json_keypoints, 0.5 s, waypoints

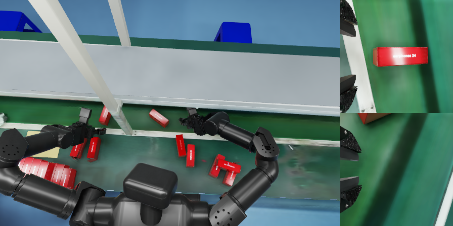R 502 -136 55, 45 22 -86, 42 -91 -1, 28. L 406 376 82, 42 -9 -90, -21 -98 0, 64. Camera 71 -46 1277, 35 1 -94, 5 -100 1
{"right": {"points": [447.2, -162.2, 159.0, 491.4, -114.1, 55.6, 511.6, -157.2, 55.2]}, "left": {"points": [355.0, 386.7, 190.0, 396.9, 335.1, 81.7, 414.3, 417.1, 81.8]}}

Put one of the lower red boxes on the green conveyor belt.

{"right": {"points": [392.7, -165.2, 177.5, 430.3, -103.3, 74.0, 463.8, -174.8, 73.5]}, "left": {"points": [354.7, 387.9, 189.8, 396.7, 335.2, 81.9, 414.4, 417.7, 81.5]}}
